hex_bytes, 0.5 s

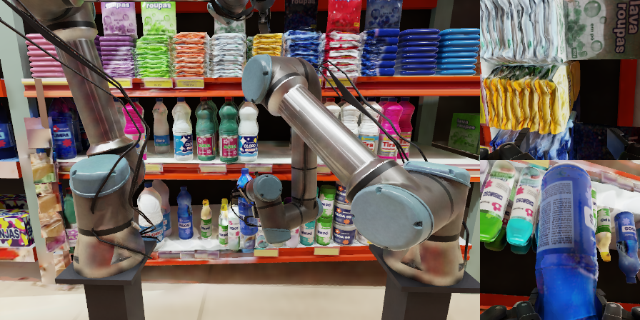R 22 373 1028, -18 38 91, -97 6 -22, 61. L 92 -235 1028, 21 24 95, 5 -97 23, 87. Camera 279, 0 23 97, 100 0 0

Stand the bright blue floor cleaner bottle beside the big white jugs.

984E45B5960F79D721C08800800800800800800002
